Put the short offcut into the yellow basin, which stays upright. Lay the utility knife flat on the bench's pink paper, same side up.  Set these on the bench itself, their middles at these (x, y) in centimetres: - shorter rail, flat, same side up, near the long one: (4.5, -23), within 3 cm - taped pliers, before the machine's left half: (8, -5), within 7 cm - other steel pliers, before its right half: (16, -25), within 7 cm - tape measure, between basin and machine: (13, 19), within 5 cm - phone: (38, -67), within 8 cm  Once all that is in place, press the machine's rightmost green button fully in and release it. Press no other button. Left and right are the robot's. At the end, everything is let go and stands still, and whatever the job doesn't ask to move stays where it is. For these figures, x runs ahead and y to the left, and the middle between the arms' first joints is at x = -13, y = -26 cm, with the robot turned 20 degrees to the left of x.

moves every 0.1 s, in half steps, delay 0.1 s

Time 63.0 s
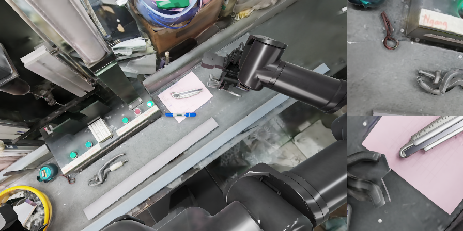C579 R549677322492600503522498597034e602589267 L383661201521595521571500429108e392596109

R395500410500470500490
R395500410498470499490
R397500411498470499490
R397500414500468500490
R398502409498468499490
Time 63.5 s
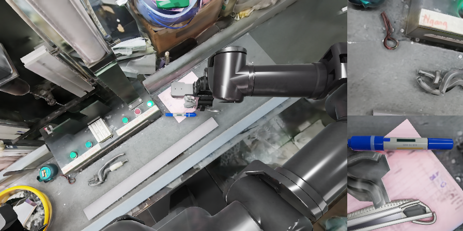C579 R522677300491600502498498600033e590581280 L383661201521595521571500429108e392596109

R399504408498470499490
R398504409498470499490
R398506406498470499490
R396504408498470499490
R396504408498470499490
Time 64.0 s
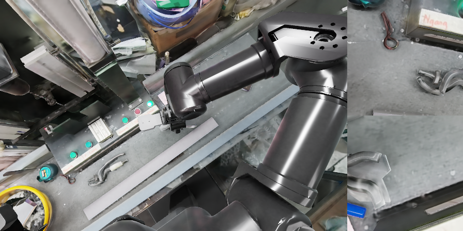C579 R493677276491600499470499595033e557573295 L383661201521595521571500429108e392596109

R395504410500470500490
R405512417500472500490
R413518423500476500490e376522490
R450540453498486499490e423540493
R482558477
